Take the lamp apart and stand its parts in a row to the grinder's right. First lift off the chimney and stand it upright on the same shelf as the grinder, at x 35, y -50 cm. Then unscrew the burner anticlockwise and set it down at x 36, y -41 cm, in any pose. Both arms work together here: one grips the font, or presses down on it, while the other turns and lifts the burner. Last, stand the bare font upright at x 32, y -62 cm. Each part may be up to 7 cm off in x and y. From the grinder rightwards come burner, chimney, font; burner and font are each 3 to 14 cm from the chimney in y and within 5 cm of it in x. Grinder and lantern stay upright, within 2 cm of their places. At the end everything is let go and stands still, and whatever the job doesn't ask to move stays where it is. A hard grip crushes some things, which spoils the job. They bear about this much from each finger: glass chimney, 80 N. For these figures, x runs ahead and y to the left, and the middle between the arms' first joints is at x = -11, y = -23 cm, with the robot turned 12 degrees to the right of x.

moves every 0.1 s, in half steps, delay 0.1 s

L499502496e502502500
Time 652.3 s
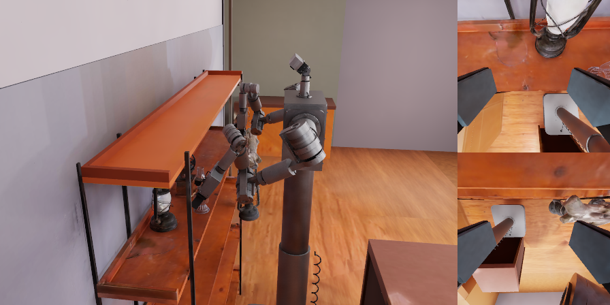C520 R521674799500600502513498599083e546650827 L472672596444582507515502599082e521660629

L491500491496496503500e506508497
L487504476491490505500e513520492
L483506462487486508500e520530487
L481508454485482508500e526538482
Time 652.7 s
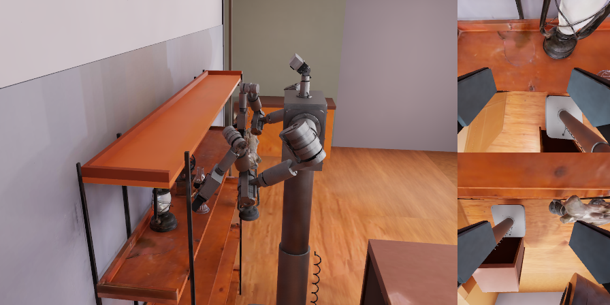C520 R521674799500600502512498599083e546650827 L470673590441581497506509599082e524665627

L479508448484480512500e533546477
L476506445480478517500e543552472
L475502449480480517500e550554469
L474500459481486521500e556552466
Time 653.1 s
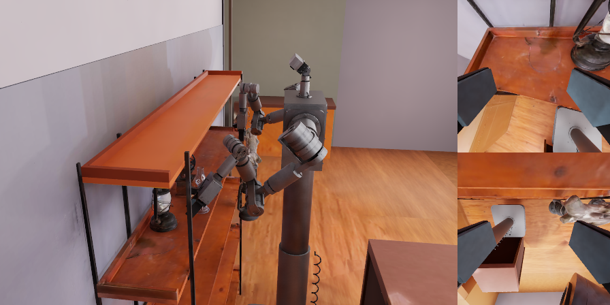C520 R521674799500600502512498599083e546650827 L465674577434571475487522597082e533675621

L474496469479490525500e569556462
L474498485482494527500e577554457
L475500508486500528500e582548454
L478504529490508528500e590544453
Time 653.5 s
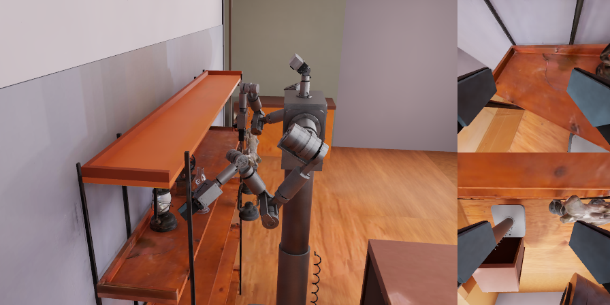C520 R521674799500600502512498599083e546650827 L460672572424553462476531592082e546685613

L483512551494516527500e594536451
L494520570502522526500e598528450
L504532590507528521500e602520447
L516540603512530516500e600510448
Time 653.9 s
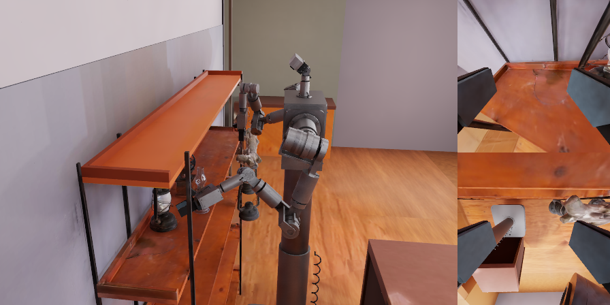C520 R521674799500600502512498599083e546650827 L457674583411534471481528594082e567692603

L532548615518534514500e598502450
L547552619521536509500e596494450
L559556617525534503500e586488454
L568552612526532498500e577484459
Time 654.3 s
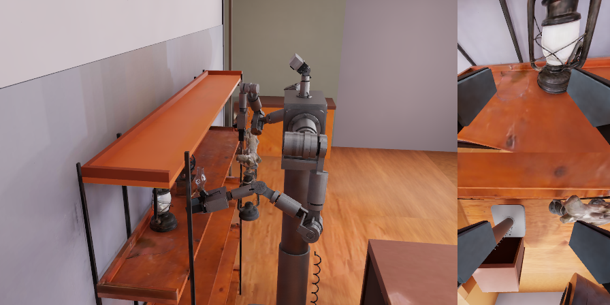C520 R521674799500600502512498599083e546650827 L465683607404527499503513599082e587692592

L575548603525530494500e569480462
L575542590527528492500e560478465
L569534577525524492500e550480471
L559526560519518493500e539482478
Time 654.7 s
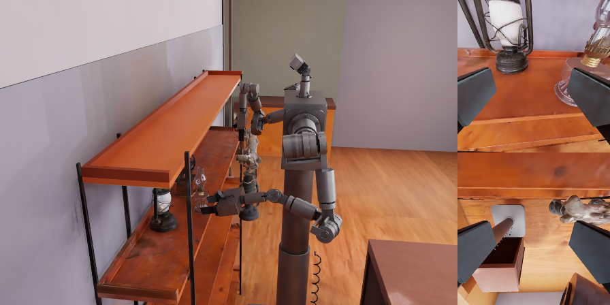C520 R521674799500600502512498599083e546650827 L480692628407527525524493597082e601688584

L544518542513512494500e526488486
L526510527510506497500e515492492
L510504513e504498497
L501502506
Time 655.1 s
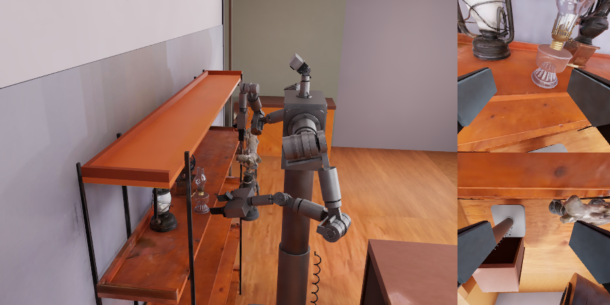C520 R521674799500600502512498599083e546650827 L488695635410527534531484594082e607685580

L499500504
L499500504
L499500504
L499498504
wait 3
L498500502e493502495
L493502509e482506490
L484504516498502502500e470512490
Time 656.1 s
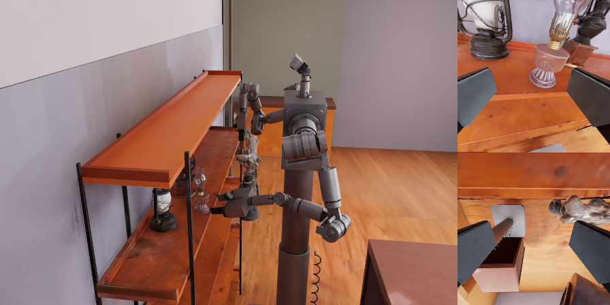C520 R521674799500600502512498599083e546650827 L488695636410527535531483593082e606686580

L479502523497504506500e460514487
L474502528497504508500e451516485
L470502530497504510500e441516482
L466500533496506513500e435516481
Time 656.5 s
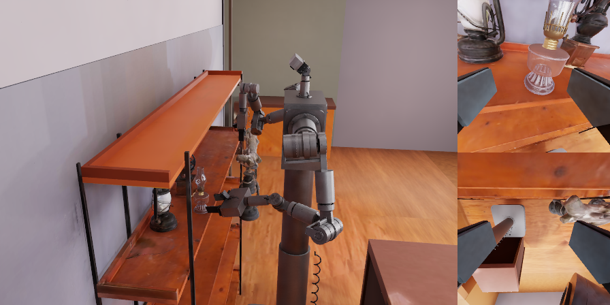C520 R521674799500600502512498599083e546650827 L482696642410523537534486593082e595689576

L466502533496506513500e431514481
L466500529496506515500e430510479
L467498527494506515500e433506481
L469500523494506515500e437504483
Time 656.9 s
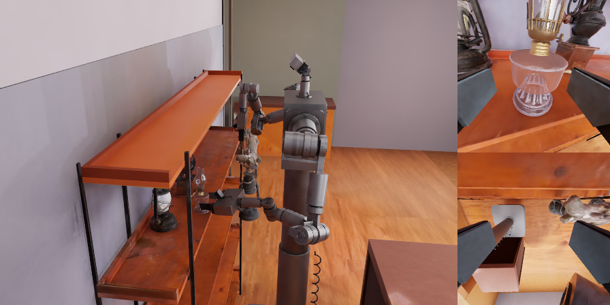C520 R521674799500600502512498599083e546650827 L476696649410515541540493591082e582691572

L472500520494506515500e443500484
L476502513495504511500e454498486
L481500511497504508500e464498489
L489498506499502504500e479498493
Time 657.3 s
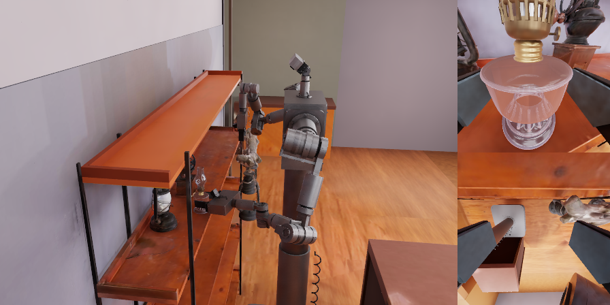C520 R521674799500600502512498599083e546650827 L471697653410509543543499590082e573692570

L496500501e492498497
hold
hold
hold
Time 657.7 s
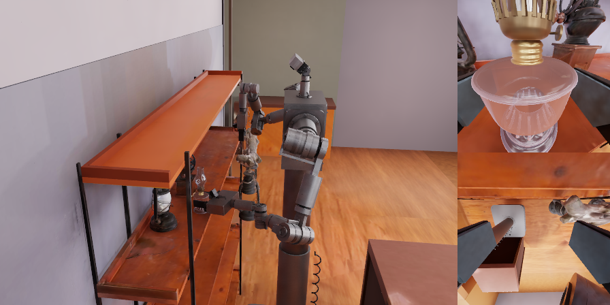C520 R521674799500600502512498599083e546650827 L470697653410509544544499590082e571691569

hold
L500500500498500500470
L500498500500500500470
L500500500500500500484
L500500500500500500487
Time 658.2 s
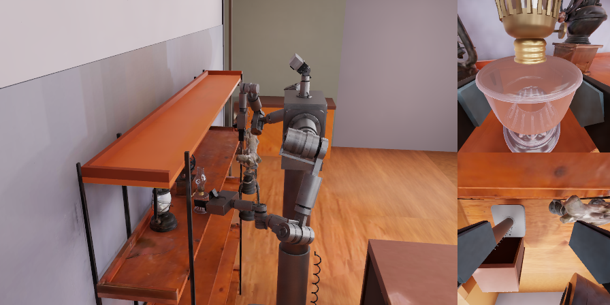C520 R521674799500600502512498599083e546650827 L470697653410509543543500590066e571691569

L500498500500500502487
L500500500500500500487
L502480500
L504460499
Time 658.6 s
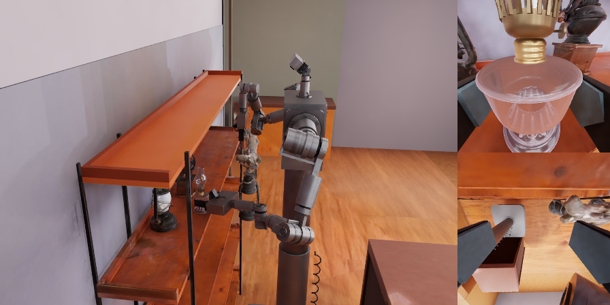C520 R521674799500600502512498599083e546650827 L470696652410509543544501590066e571691569

L508440497
L511430494
L508458499
L502488502
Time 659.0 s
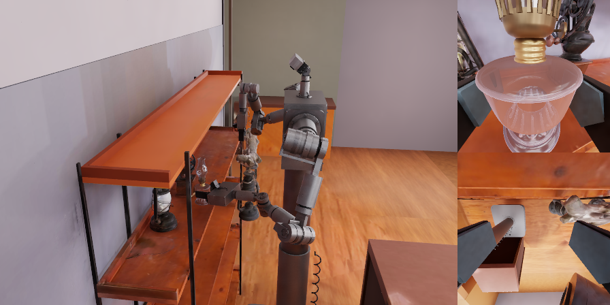C520 R521674799500600502512498599083e546650827 L472685652410509543544500590066e572691570

hold
hold
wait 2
L503498504500502502490e504500501
L512496516502506502490e518502512
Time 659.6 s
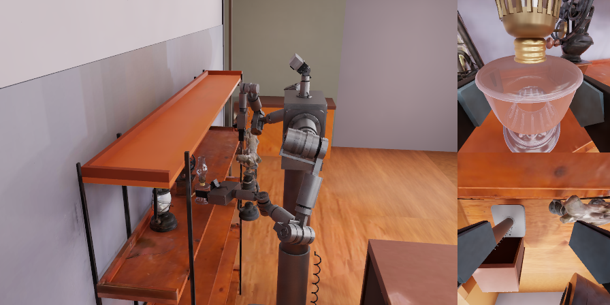C520 R521674799500600502512498599083e546650827 L472685652411509544544501590066e573692571

L524494529503508504490e536506525
L536490541505510505490e554506539
L545494548505514505490e567504549
L554498551503516504490e580498555
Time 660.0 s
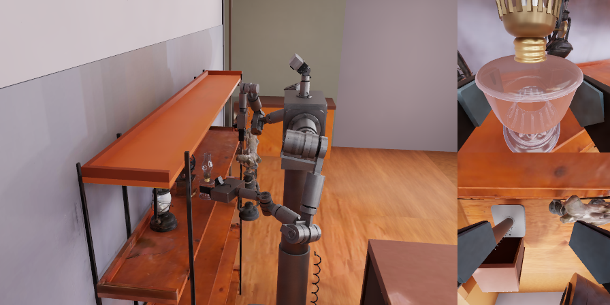C520 R521674799500600502512498599083e546650827 L478683659414504551551500586066e580692576

L557504549500514502490e587490563
L561510544500512502490e592482564
L564516542500514500490e594472568
L565530535497514496490e590464564
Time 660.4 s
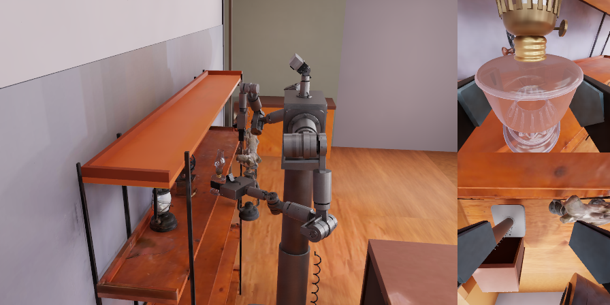C520 R521674799500600502512498599083e546650827 L493683672422501562562502578066e601688591

L565538529495512495490e581458561
L566536527497512494490e572456557
L562536522497510492490e561456550
L553532517499508492490e548460542
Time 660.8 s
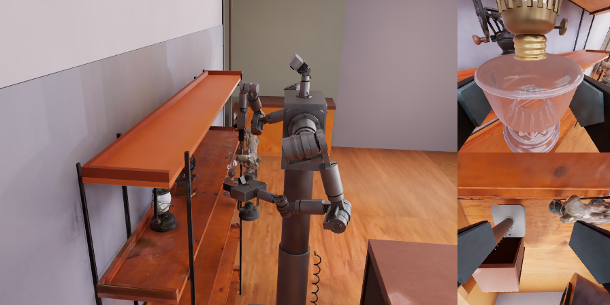C520 R521674799500600502512498599083e546650827 L505690677428506569569503572066e615681601

L542524514499506494490e535468532
L525516509499504496490e519480520
L508508501e507492507
hold
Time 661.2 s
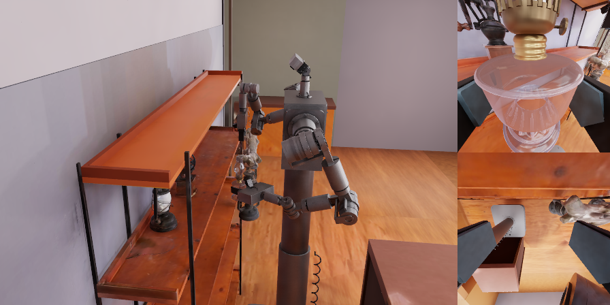C520 R521674799500600502512498599083e546650827 L513695680431509572572501569066e621675607

hold
hold
hold
R492502487498496502500e495502495
R475508449493484509500e485506478
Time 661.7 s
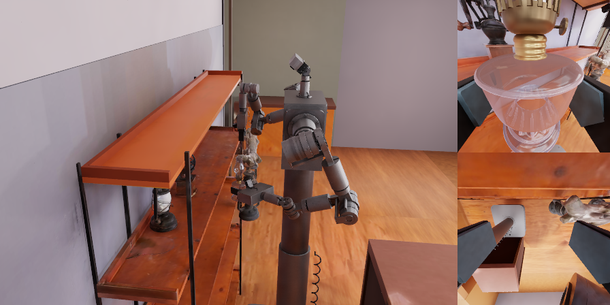C520 R521674798499600501512499599083e545651825 L513695679431509572572501570066e621675607

R454512399488470516500e474512455
R441512351483456525500e463514435
R439504309478444533500e460516417
R451490281475436540500e460516403
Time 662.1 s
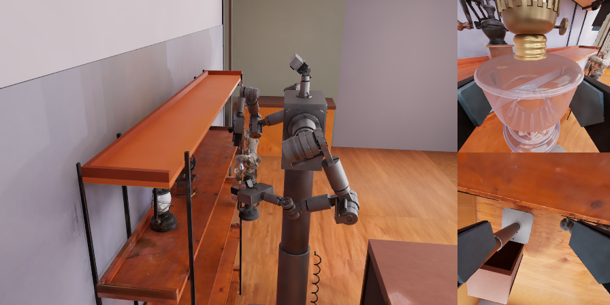C520 R510675773484598488485509598083e540653815 L513695679431509572572501570066e621675608

R470472258474430546500e465516392
R497452250472428548500e472512387
R525434260470430549500e481508390
R550422281470434549500e490506396
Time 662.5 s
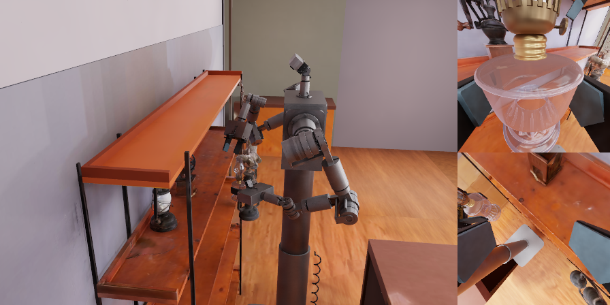C520 R505667721466583456434513574083e534655794 L513695679431509572572501570066e621675608

R564422319474444542500e496502412
R559438375480460531500e499498436
R540460426489476520500e501498462
R516486473497490506500e500498484
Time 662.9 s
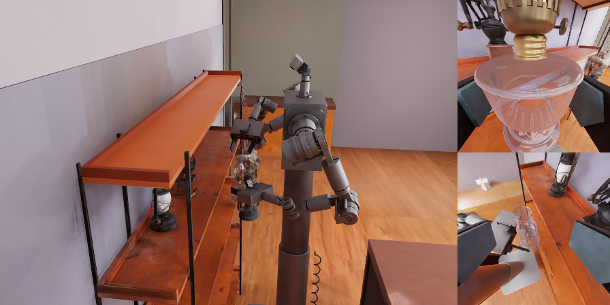C520 R517652686467562429410500543083e533656777 L513695679431509572572501570066e621675608

R503498495
hold
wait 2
R491518479e507510493
R477550439e521526479
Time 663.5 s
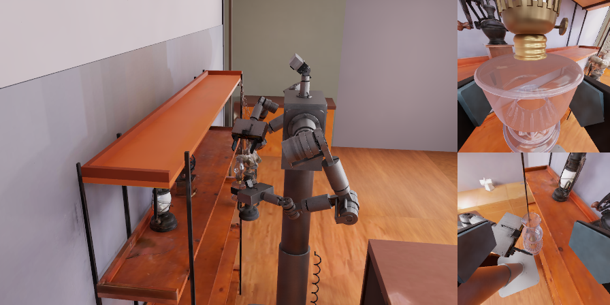C520 R517652684467562429409500542083e533656775 L513695679431509572572501570066e621675608

R477560437500500502500e523528479
R492532471e513514492
R499510494
hold
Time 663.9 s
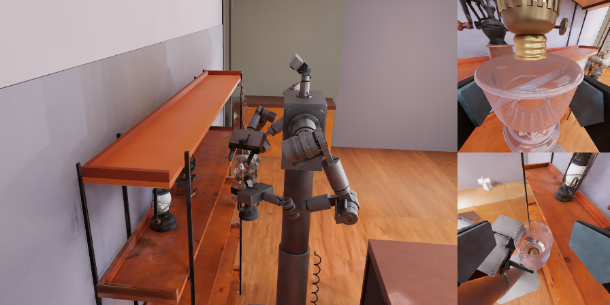C520 R514661675467562429409499541083e536660772 L513695679431509572572501570066e621675608

hold
hold
R500500500500500500460
R500500500500500500460
R500500500500500500460
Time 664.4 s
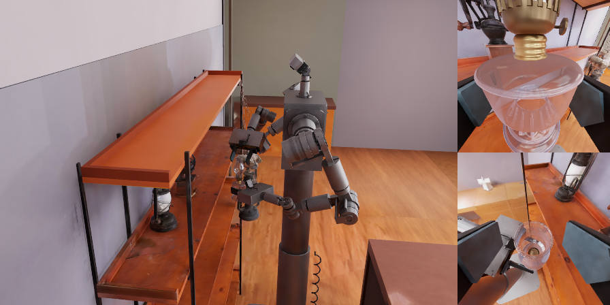C520 R514661675467562429409499541049e536660772 L513695679431509572572501570066e621675608

R500500500500500500475
R500500500500500500487
R500500500500500500495
R500500500500500500495
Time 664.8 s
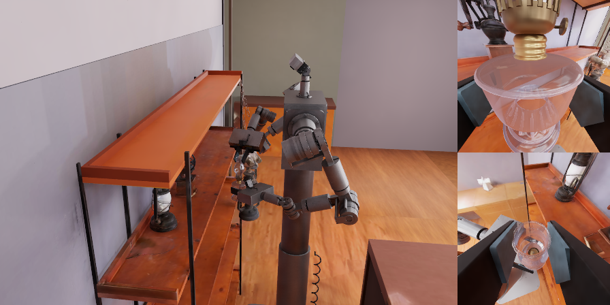C520 R514661675467562429409499542030e535658771 L513695679431509572572501570066e621675608

R500500500500500500495
R500458500500500500505
R500414502
R500438498
R499482496e488482502
Re495494507
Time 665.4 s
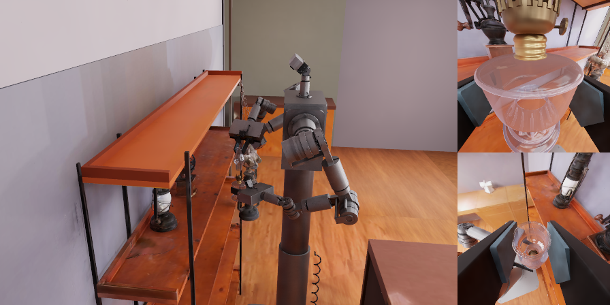C520 R515650675467561428409499541030e531652769 L513695679431509572572501569066e621675608

hold
hold
hold
R472508516496508499500e506514517
R398532565489530493500e524548557
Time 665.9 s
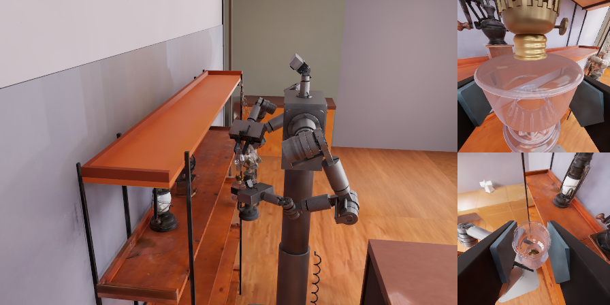C520 R512650676465560428410500543030e533655774 L513695679431509572572501569066e621675608

R322576642487556492500e554582599
R297626722493572493500e586598627
R389590649499542494500e557558579
R423598660508536497500e563544572
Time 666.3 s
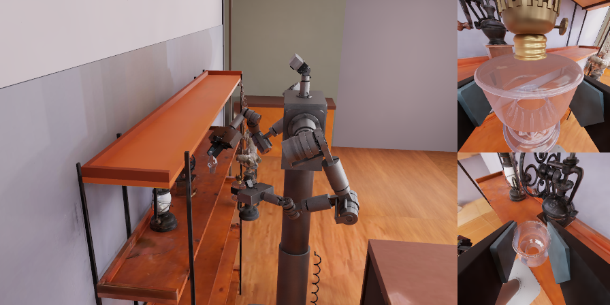C520 R479668709443559443433507574030e545669792 L513695679431509572572501569066e621675608

R412622720514548502500e587550591
R450602679516536498500e570532569
R488542570508514499500e528512526
R500506512
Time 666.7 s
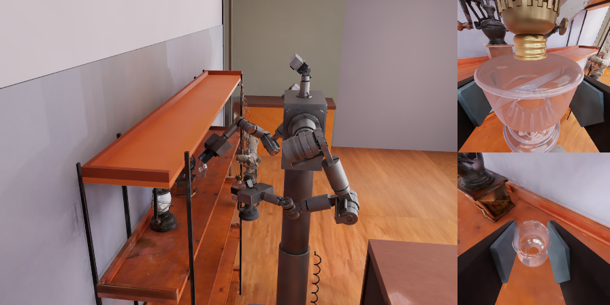C520 R467686740431562463452500588030e556675803 L513695679431509572572501569066e621675608

hold
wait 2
R500502500
R500504500
R500506500e492482527
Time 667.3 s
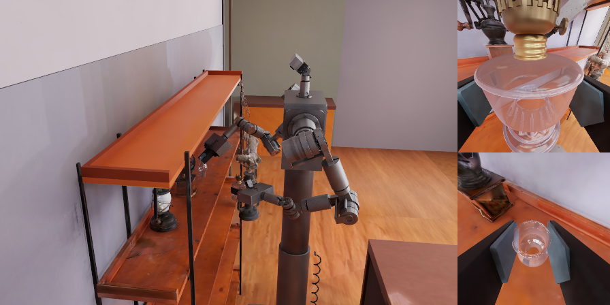C520 R467686741430562463453499588030e556675804 L513695679431509572572501569066e621675608

R500506500e489476536
R499506504
R498504502
R500504500
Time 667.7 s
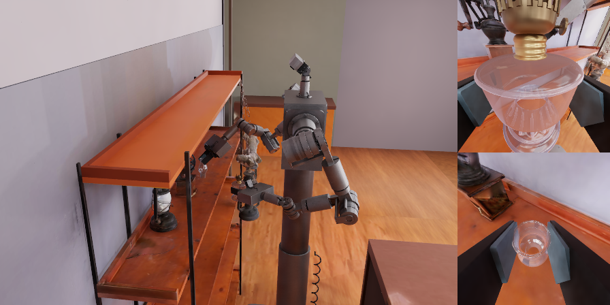C520 R467687740431562463453499588030e555672809 L513695679431509572572501569066e621675608

Re494486517
R500504500e493484521
R500506502
R500506502
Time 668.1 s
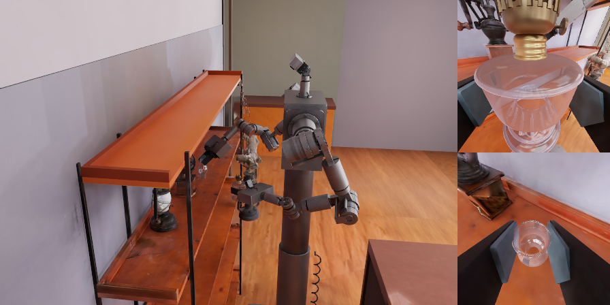C520 R467688740431562463453499588030e555671811 L513695679431509572572501569066e621675608

R500504500
R500504500
R500506500
R500506500e497492510
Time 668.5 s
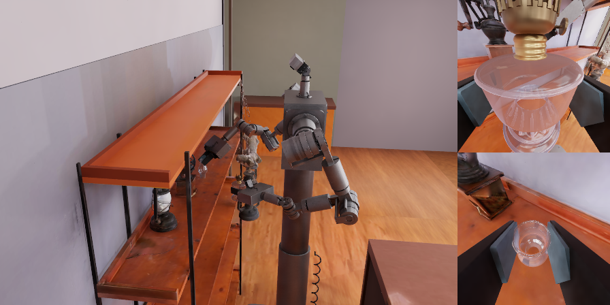C520 R467689740430562463453499588030e555671811 L513695679431509572572501569066e621675608

Re496490513
R500500500
R500500500
hold
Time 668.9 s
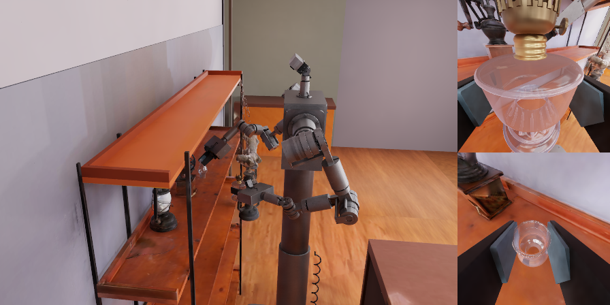C520 R466689740430561463453499588030e555670812 L513695679431509572572501569066e621675608

hold
R500500500500500500521
R500500500500500500521
R500500500500500500510
hold
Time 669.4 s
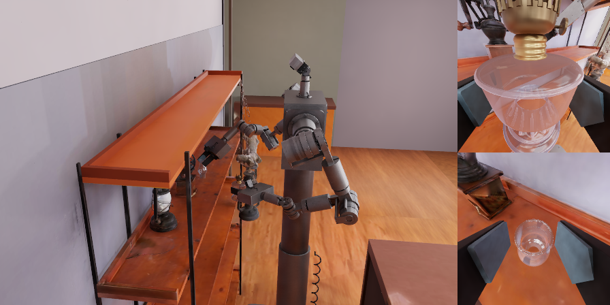C520 R466689740430561463453499588050e555670813 L513695679431509572572501569066e621675608

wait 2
R528476514
R556452528
R564444536
R564442536
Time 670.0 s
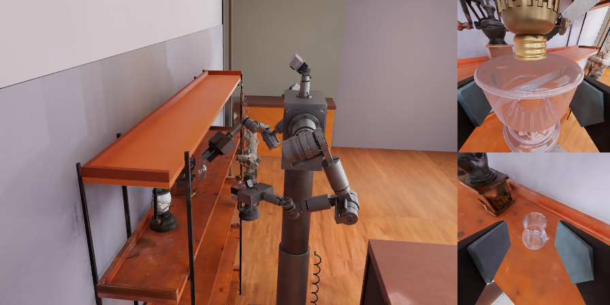C520 R476681745430562463453499588050e557669817 L513695679431509572572501569066e621675608

R535466521
R507492505
hold
hold
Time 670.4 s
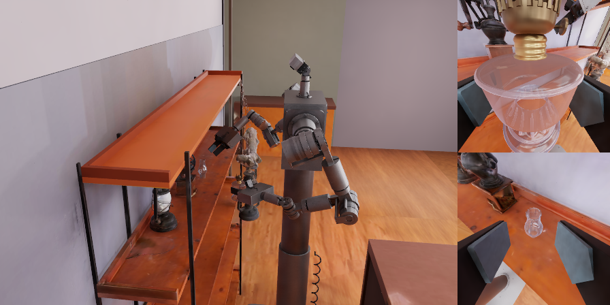C520 R481677748430562463453499588050e558668820 L513695679431509572572501569066e620676608

L501506508500502500490e496504501
L502524532500508498490e482514504
L504544558502514500490e463524509
L506556574504518499490e449532511
L509564581502520500490e441534514
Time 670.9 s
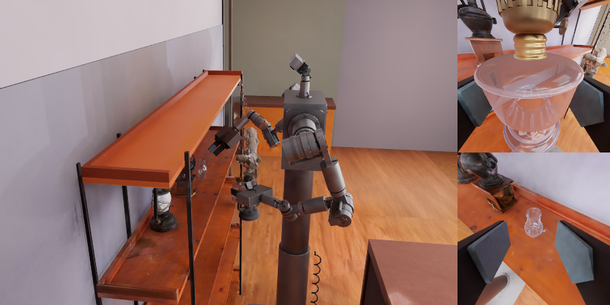C520 R481677748430562463453499588050e558668820 L514705690438509578578499563066e614680609

L509568578500520502490e437532515
L507562566498518502490e439526514
L505552550496514501490e451520511
L502528528498508500490e471512506
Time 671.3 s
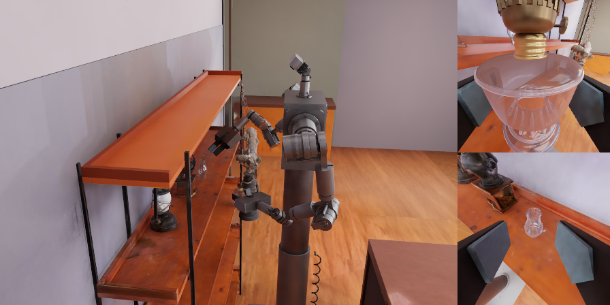C520 R481677748430562463453499588050e558668820 L516718704448510585585500552066e604685612

L499510510e488504504
hold
hold
hold
